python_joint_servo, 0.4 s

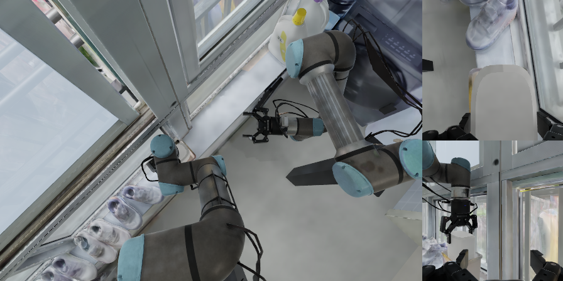R joints 62 5 116 -302 -20 -180, 453 -157 263, 75 66 0, 66 -75 0, 88. L joints 56 -41 104 -152 -88 62, 571 137 200, 1 3 -100, 99 -11 0, 88. Camera 365 119 1364, 12 -13 -98, -72 -69 0
right.servo_j([1.078, 0.089, 2.032, -5.266, -0.350, -3.134])
right.gripper.move(0.088)
left.servo_j([0.984, -0.720, 1.822, -2.656, -1.544, 1.090])
left.gripper.move(0.088)

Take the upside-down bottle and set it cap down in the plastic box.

right.gripper.move(0.087)
left.servo_j([0.983, -0.788, 1.833, -2.598, -1.544, 1.090])
